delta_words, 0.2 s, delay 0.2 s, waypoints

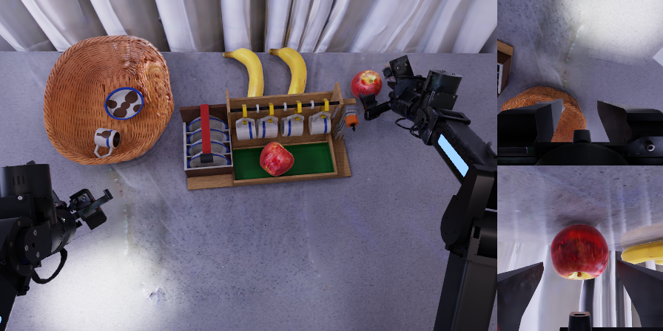R 326 746 529, -34 57 75, -91 0 -41, 83. L -283 602 161, -15 91 38, -84 8 -53, 46. Camera 804, 1 92 40, 100 -1 0

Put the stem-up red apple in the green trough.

R left 5 down 10 away 15 tipaway 0 open 1 L down 1 tipaway 0 open 1
